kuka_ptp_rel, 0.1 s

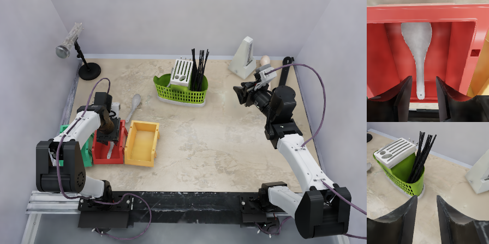R joints 5 62 42 15 -24 -2, 368 -193 279, 86 50 -10, 51 -86 -1, 30. L joints -1 84 49 -46 -3 0, 236 312 61, 18 5 -98, -1 -100 -5, 33. Camera -152 11 975, 47 0 -88, 1 -100 0

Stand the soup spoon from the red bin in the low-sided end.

R: GRIP(30.5)
L: PTP_REL {A1 0.00, A2 0.29, A3 -0.35, A4 0.30, A5 0.00, A6 0.00}
L: GRIP(32.0)
